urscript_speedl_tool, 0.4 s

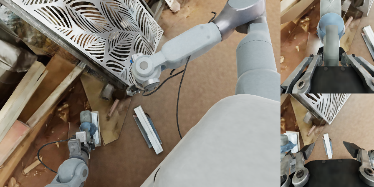R 6 915 314, -4 100 8, 95 1 32, 94. L -254 1047 124, -5 85 52, 99 -2 14, 34. Camera 1186, 0 95 32, 100 0 0

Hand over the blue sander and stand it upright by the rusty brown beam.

speedl(in_tool([0.002, 0.002, 0.001, 0.00, 0.00, 0.00]), a=5) # right
rq_move(17) # right
speedl(in_tool([-0.047, -0.099, 0.019, 0.04, -0.01, -0.04]), a=5) # left
rq_move(255) # left
